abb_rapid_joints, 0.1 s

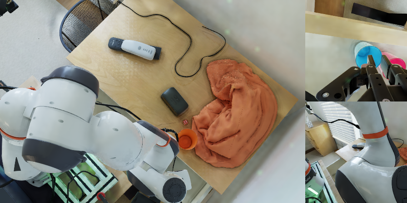R joints -39 19 -21 -147 22 154 -95, 178 -348 -12, -5 16 -99, -25 96 17, 18. Camera 163 -351 1281, 17 17 -97, 72 -69 0
MoveAbsJ [-38.5,19.5,-20.7,-147.2,21.9,154.0,-94.8], vmax, fine, tool0;
g_MoveTo 18.4;

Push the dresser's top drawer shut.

MoveAbsJ [-42.0,16.9,-20.9,-152.7,25.1,159.9,-97.3], vmax, fine, tool0;
g_MoveTo 11.8;
